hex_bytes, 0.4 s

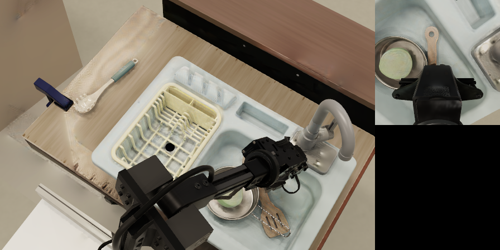R 143 802 267, -2 100 9, 95 -1 31, 7. Camera 868, 0 90 43, 100 0 0

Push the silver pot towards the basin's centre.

7F580187C7E280A7E9690
